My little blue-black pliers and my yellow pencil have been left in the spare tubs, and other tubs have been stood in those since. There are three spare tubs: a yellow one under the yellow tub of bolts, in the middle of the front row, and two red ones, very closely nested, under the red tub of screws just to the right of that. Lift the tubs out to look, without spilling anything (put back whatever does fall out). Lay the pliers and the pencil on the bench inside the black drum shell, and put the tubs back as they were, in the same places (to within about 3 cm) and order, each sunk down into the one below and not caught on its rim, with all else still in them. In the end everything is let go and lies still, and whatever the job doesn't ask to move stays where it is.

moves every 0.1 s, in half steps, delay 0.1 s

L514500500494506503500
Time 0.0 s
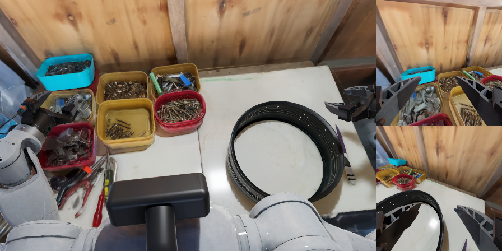C563 R608658352453558567583502556079e605646244 L404662360515529595599501484079e422685238

L531502502488510504500
L551500504483516506494
Re507482489 L565500506477522509494
R486502514498494496500e514468500 L567500505475524509492
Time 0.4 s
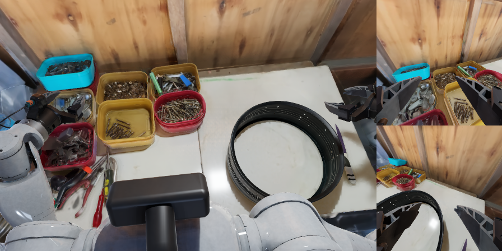C563 R608658353453557567583503556079e605645245 L413663360524542588596502473074e411680240

R487506512495494495500 L541496505487514506495
R476502519497492494500 L544516498477514509500e343376486
R464504533496486488500 L562522498469522512495e357360520
R449502545494480487500 L568520499468526514495e382358552
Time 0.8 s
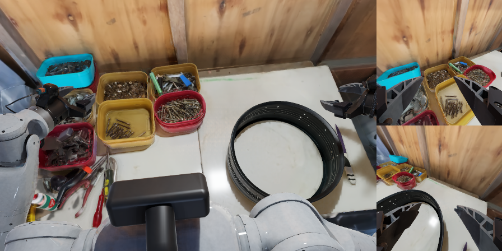C563 R605659356452561563580500560079e607641246 L422661361532550581593500463068e391666241

R448502547494480487495 L565516502472524516493e418372569
R450504547494482485495 L561512504474522513495
R448504547492480485495e515424553 L561512504475522511493
R447506545492480485500e511414557 L557510505477522513495
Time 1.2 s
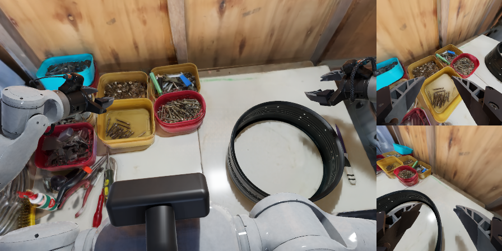C563 R594660365451569553570495571074e611630256 L437665361540568561585497448060e375641254

R449512541492482485500 L557514503482524520493e494406581
R446516535490480485500 L559516505487526528495e505404586
R446518531490480483500 L563520502490528532493e518402590
R445520527492480483500 L563522502490528534495e530402593
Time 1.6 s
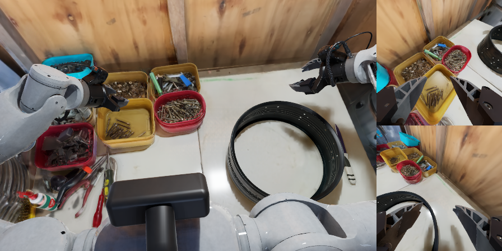C563 R584661373452577543559492580073e611613268 L449668361540579546575500434051e374625270

R440524520490476481495 L557524501490526532493
R438526516487472479495 L553524501492524529495
R433528513489472479495 L552528499491524527493
R435530508489474479500 L554528499491524527495
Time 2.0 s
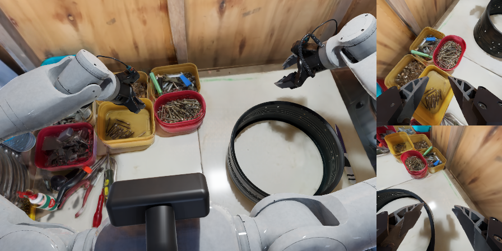C563 R572664378457586529542490590068e605600281 L462674360530590533560509421043e383609287

R432528505490472481500 L552528499491524527493e583430568
R430528503490472481500 L552528499491524527495
R430530501490474481500 L551528502491524527493
R434528500490476483500 L548528500491522525495e601454548
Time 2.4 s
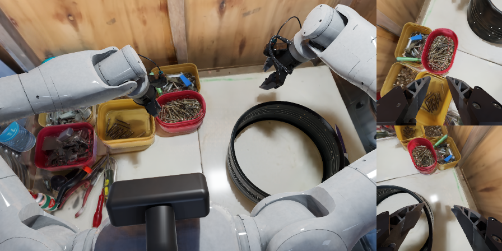C563 R560669378467593515523492597066e597592293 L474680359517596522543513410034e400597301

R454520500493484491500 L529516502496512517500e574460527
R462518501495486493495 L521512505498510514500
R464516501495486491495 L523514505496512515500
R460516499495486493500 L526514501496512513500
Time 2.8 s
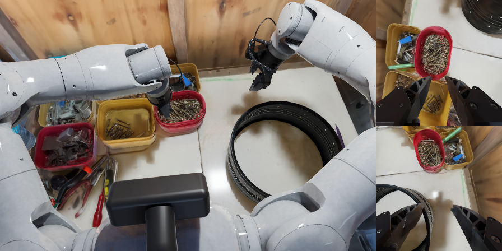C563 R552673378475597507510495599063e589589301 L482684359507598516531513406031e415590308

R466514500495490495500 L518510502497508510500e561470506
R474512499496494497500 L512508502499506506500e554464499
R478510501498494498500 L505504507501504508494
R480510501498494498500 L504504503499502506494
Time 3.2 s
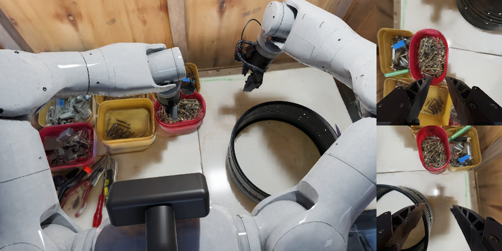C563 R547674378480598503503498600062e584588306 L486686359502599514524513404029e427586309

R480510499 L508504501499504504500
R480508499498496500500 L506504501499504504500e543472492
R480510499498496498500 L508506499499504504500e553468489
R478510499498494498500 L499502506501504508500
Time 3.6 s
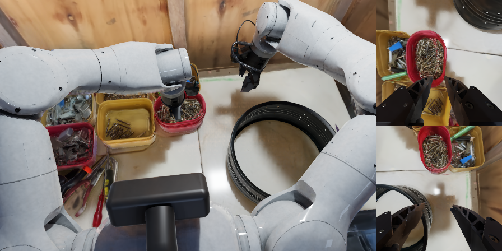C563 R545675378482598501500499600062e582588307 L488687358500599512521511403025e433583309

R482508498 L501502506
R488506500 L502500504
R490506499 Le515488494
R490506499 Le515488494
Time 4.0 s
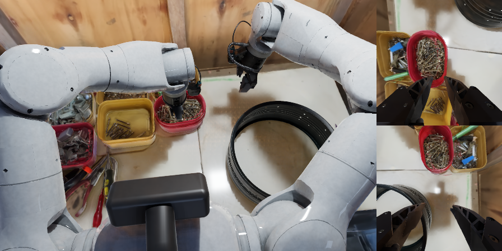C563 R544676378484599501498499600062e580588308 L489687359498599512520512403025e437581309

R490506499 L496498502
R490504499
R492502501
R496502501
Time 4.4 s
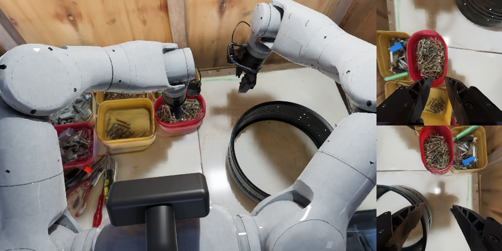C563 R543676378483599500498499600062e580588309 L488687359498599512520512403025e439580308

hold
hold
hold
hold
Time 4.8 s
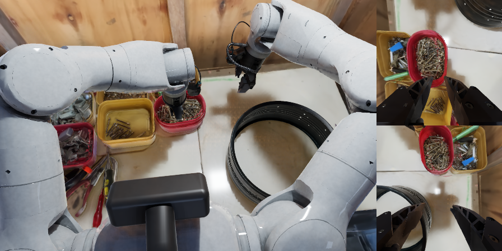C563 R543676378483599500497499600062e580588309 L488687359498599512520512403025e439580308

L507510495508502501500
L515520490516502502500
L527534476525504505500e528494496
L533542472531504506500e548494496
L523540475525504509500
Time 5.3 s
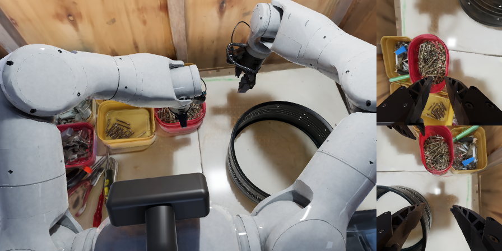C563 R543676378483598500497499600062e580588309 L494693357496595531518531407025e443580308

L512534484519504506500
L508534497510502503500
L502538500
L499536510
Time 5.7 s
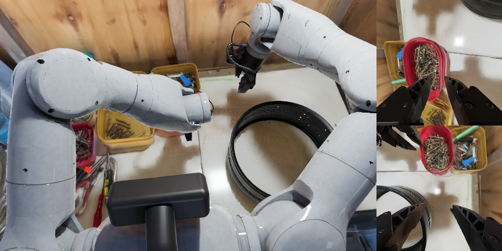C563 R543676378483598500497499600062e580588309 L495700356494592539516539409025e448583309

L498534514
L499520508500500500475
L500508502500500500475
L500502502500500500489
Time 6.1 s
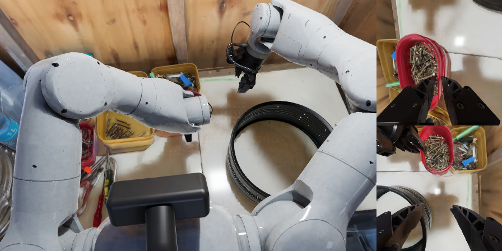C563 R543676378483598500497499600062e580588309 L495704357493592538516539409002e450586311

hold
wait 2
L503486506
L503474508
L505450507
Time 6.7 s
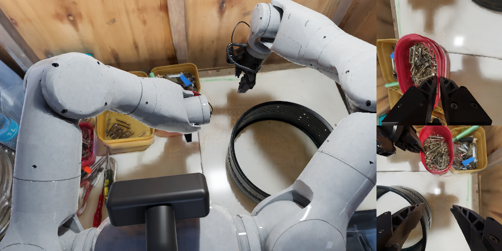C563 R543676378483598500497499600062e580588309 L495704357493592537516538409002e449585310

L505432507
L504408503
L500392502
L472392504
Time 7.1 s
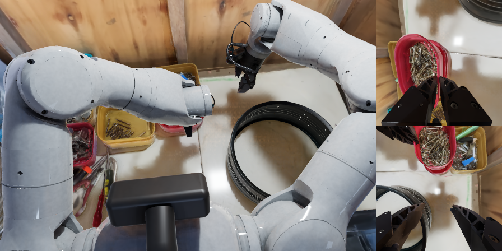C563 R543676378483598500497499600062e580588309 L495690356493593537516537409002e446577306

L444400503e454420437
L417416499e447426430
L405424500
L399430499
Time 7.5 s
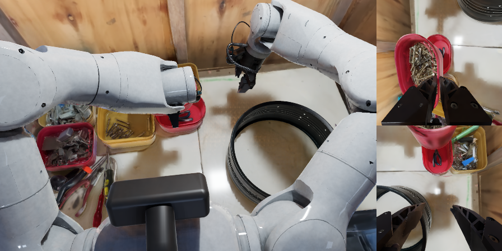C563 R543676378483598500497499600062e580588309 L483673354494593537516538409002e436564294

L402432494
L403432496
L403432496e439470417
L403432496e445476416
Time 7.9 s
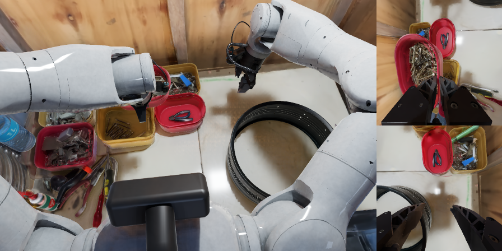C563 R543676378483598500497499600062e580588309 L460659352494593537516537408002e419557279

L401430499
L421442500
L442454501
L470474502
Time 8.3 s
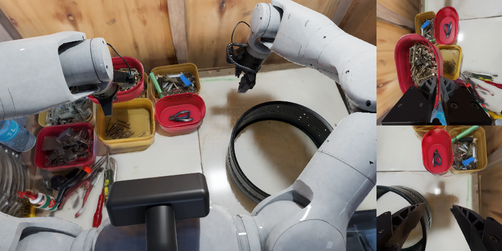C563 R543676378483598500497499600062e580588309 L445650351493593537516538409002e411554268

L491486505
L501492504
L501492506
L501492506
L501492506
L501492506
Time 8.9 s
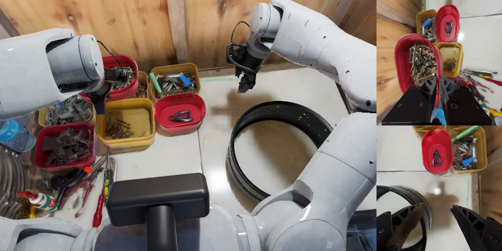C563 R543676378483598500497499600062e580588309 L442648350493592537516538409002e410554265

L501494504
L501496504
hold
hold
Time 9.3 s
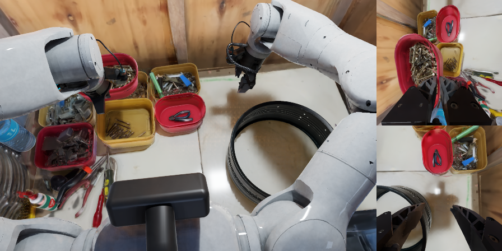C563 R543676378483598500497499600062e580588309 L442647351493592538516539409002e410554264

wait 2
R482510498
R465518496500498498500
R448526491
R442530491
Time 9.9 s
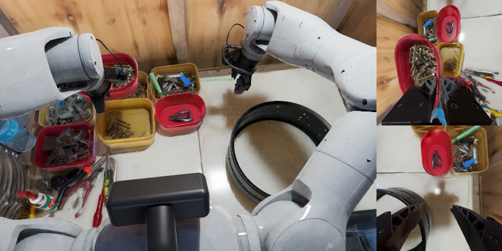C563 R537679378483599501497499600062e577589311 L442647351493592538516539409002e410554264

R440532490498496498500
R440532490
R440532490500496498500
R442534489
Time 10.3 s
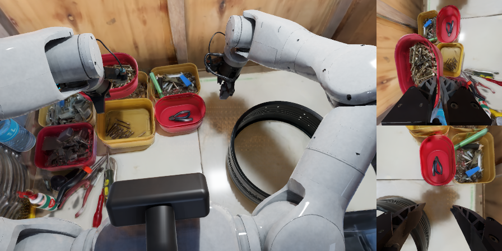C563 R526686377484599500496499600062e572591315 L442647351493592538516539409002e410554264

R440532490498494498500
R440532490
R440532492
R444532491500496498500
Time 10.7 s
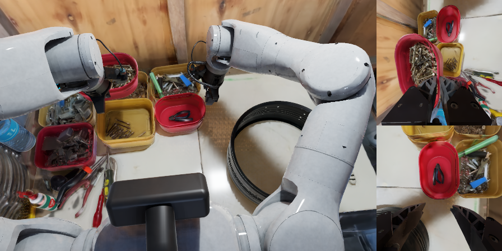C563 R515691375485599499494500600062e566594318 L442647351493592538516539409002e410554264

R465520494
R469516496
R469516498
R467516494
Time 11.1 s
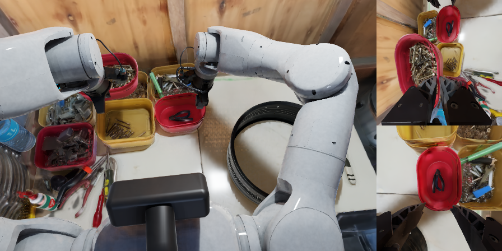C563 R507696374486599499492500600062e561596321 L442647351493592538516539409002e410554264

R475512495
R479510497e474494505
R482508498500498500500e474490503
R490506501
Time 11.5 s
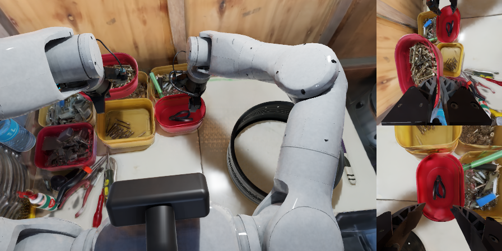C563 R502698373485599498492501600062e557597322 L442647351493592538516539409002e410554264

R490506501
R490506499
R490506497
R488504498502498498500
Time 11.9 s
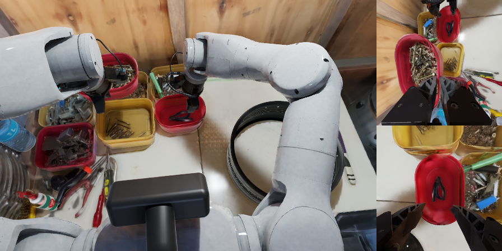C563 R500700373485599499491500600062e554597323 L443647351493592538516539409002e410554264

R490504499e480490501
R494502499e484490500
hold
hold
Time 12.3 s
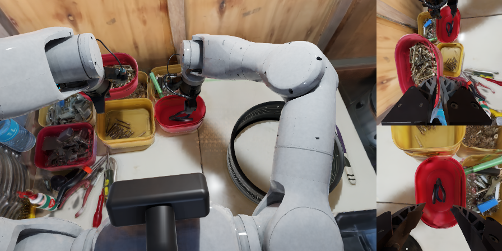C563 R499700373486599499491500600062e552596323 L443647351493592538516539409002e410554264

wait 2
R494516499
R492532499500502500500
R489550493
R489556493498504500500
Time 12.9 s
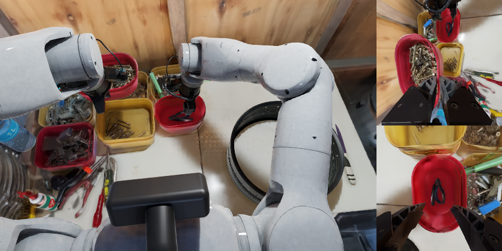C563 R498704373486599500491499600062e551599324 L443647351493592538516539409002e410554264

R489556491
R491554495e471522508
R492546497e469516506
R500538498
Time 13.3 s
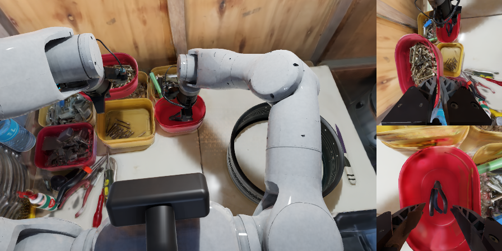C563 R496715373485599499493500600062e547604325 L443647351493592538516539409002e410554264

R498528498
R498522496
R498512498500500500460e484500500
R500506498500500500460e486494500
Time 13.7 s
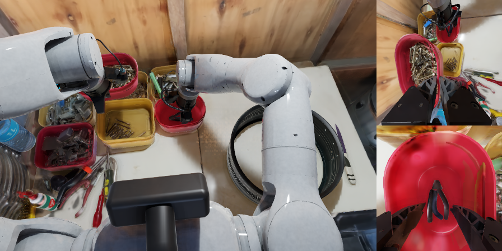C563 R495720372486599499493500600055e544607326 L443647351493592538516539409002e410554264

R504500501500498498460
R502500502500498500460
R500500500500500500460
R500482500
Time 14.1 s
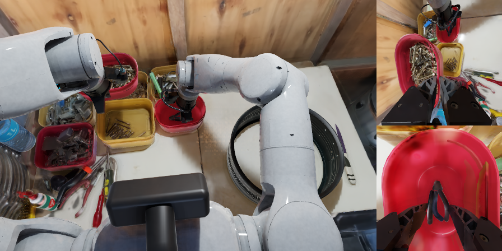C563 R495720372486599499492500600048e543606326 L443647351493592538516539409002e410554264

R500464500
R500430502
R502406502
R501410506
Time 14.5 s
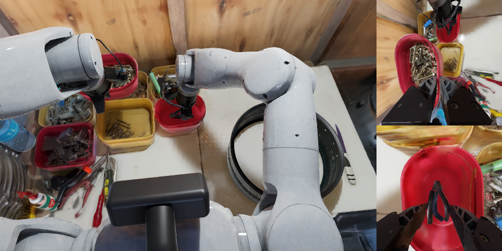C563 R496711372487599498493501600048e544600325 L443647351493592538516539409002e410554264

R499426506
R500460502
R498484502
hold
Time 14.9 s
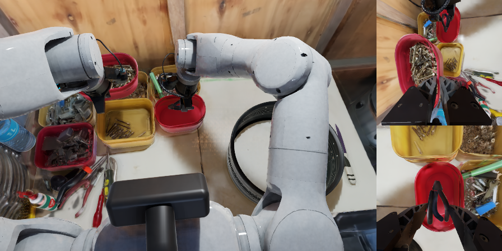C563 R496699373486599499493500600048e547592322 L443647351493592538516539409002e410554264

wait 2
R519488491
R536478483
R550468481
R556466479
